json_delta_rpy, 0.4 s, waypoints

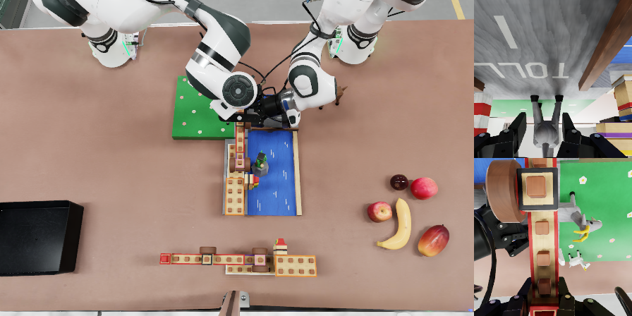R 321 33 223, -54 0 -84, -1 -100 0, 32. L 337 36 72, -2 -85 -53, 100 -3 1, 47. Camera 855 34 1047, -33 -1 -94, 0 100 -2

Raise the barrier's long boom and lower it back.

{"right": {"grip": 0.00}, "left": {"position": {"x": 1.5, "y": -7.0, "z": 12.5}, "rotation": {"roll": -1.2, "pitch": -0.3, "yaw": -0.1}, "grip": 0.51}}
